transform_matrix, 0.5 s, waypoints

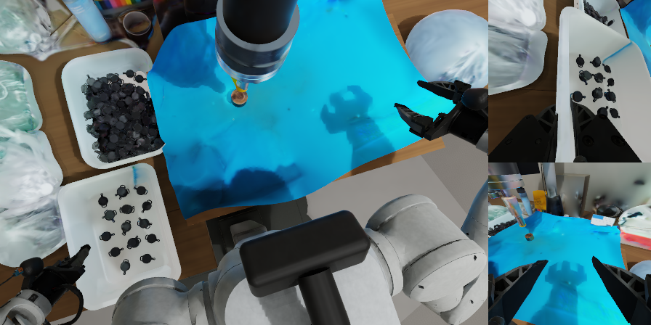R 254 -406 311, 76 31 -57, 38 -92 1, 82. L 137 439 83, 47 -37 -80, 1 -91 42, 12. Camera 139 63 894, 12 -11 -99, -29 -95 8
right matrix: 0.523 0.384 0.761 0.254 0.227 -0.923 0.310 -0.406 0.822 0.011 -0.570 0.311; gripper: 0.082
left matrix: 0.883 0.011 0.468 0.137 0.206 -0.907 -0.368 0.439 0.421 0.421 -0.803 0.083; gripper: 0.012

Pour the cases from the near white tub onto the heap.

left matrix: 0.882 0.001 0.471 0.137 0.201 -0.905 -0.374 0.438 0.427 0.425 -0.799 0.089; gripper: 0.000
